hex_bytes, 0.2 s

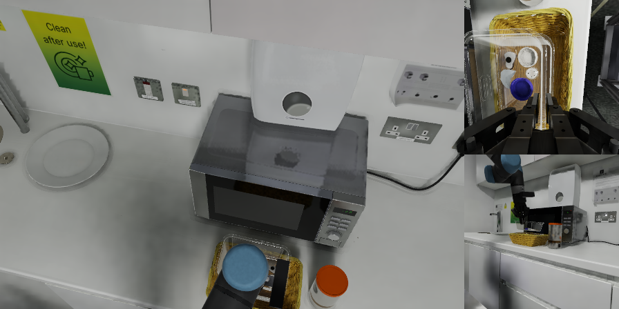R 36 882 301, 5 97 23, -22 23 -95, 9. Camera 1025, 0 79 61, 100 0 0

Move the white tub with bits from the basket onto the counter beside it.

5F382B7DE800800800FFB
